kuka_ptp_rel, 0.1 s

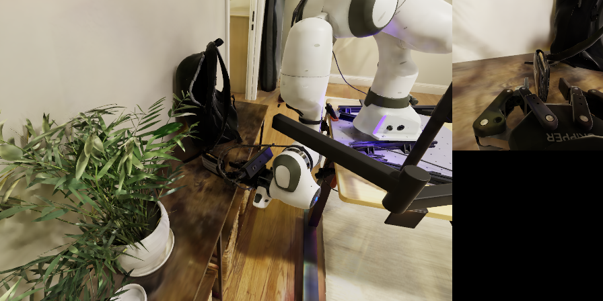R joints 38 64 10 -111 -113 96 -8, 505 231 67, 88 -41 -24, -42 -91 2, 56. Camera 340 848 656, 20 -76 -62, -97 -26 0

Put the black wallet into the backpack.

PTP_REL {A1 0.01, A2 0.61, A3 -0.27, A4 0.69, A5 -0.09, A6 -0.01, A7 -0.09}
GRIP(56.3)
